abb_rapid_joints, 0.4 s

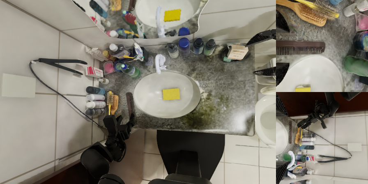R joints -41 -44 21 -77 -39 10 100, 447 -188 360, -24 96 -18, 97 24 0, 84. L joints 48 17 33 -153 70 71 39, 214 328 99, 49 10 -87, 19 -98 0, 59. Camera 308 -5 982, 5 29 -95, 2 -96 -29
T_ROB_R: MoveAbsJ [-40.6,-44.1,21.5,-77.2,-39.3,10.0,99.8], vmax, fine, tool0;
T_ROB_R: g_MoveTo 84.3;
T_ROB_L: MoveAbsJ [48.4,16.8,32.7,-153.4,70.4,70.7,38.8], vmax, fine, tool0;
T_ROB_L: g_MoveTo 58.7;

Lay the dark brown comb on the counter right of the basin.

T_ROB_R: MoveAbsJ [-40.7,-44.1,21.5,-77.3,-39.4,10.0,99.8], vmax, fine, tool0;
T_ROB_R: g_MoveTo 84.2;
T_ROB_L: MoveAbsJ [47.7,17.8,30.8,-151.6,68.5,69.3,38.2], vmax, fine, tool0;
T_ROB_L: g_MoveTo 58.2;
